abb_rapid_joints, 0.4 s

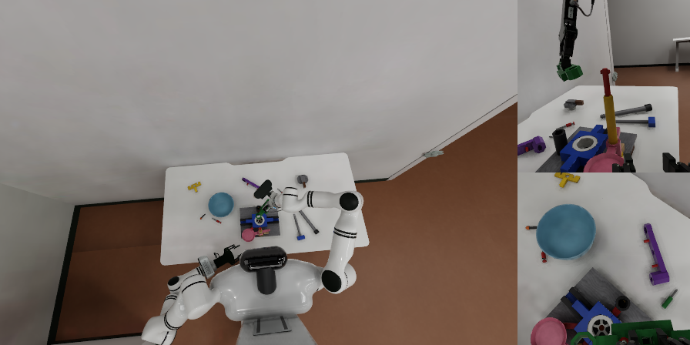R joints 96 64 15 99 102 -48 -145, 335 -44 252, 16 23 -96, 70 -71 -5, 22. L joints 31 -89 120 82 -134 -64 142, 134 120 158, 40 -86 -31, -92 -39 -11, 37. Camera 74 11 1396, 36 -2 -93, -10 -100 -1
T_ROB_R: MoveAbsJ [95.9,63.7,14.6,99.4,102.5,-47.8,-144.7], vmax, fine, tool0;
T_ROB_R: g_MoveTo 22.0;
T_ROB_L: MoveAbsJ [31.5,-89.4,119.7,82.0,-134.4,-64.0,141.6], vmax, fine, tool0;
T_ROB_L: g_MoveTo 37.2;

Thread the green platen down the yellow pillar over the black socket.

T_ROB_R: MoveAbsJ [90.4,61.5,23.1,101.0,105.4,-49.2,-163.6], vmax, fine, tool0;
T_ROB_R: g_MoveTo 0.0;
T_ROB_L: g_MoveTo 38.4;
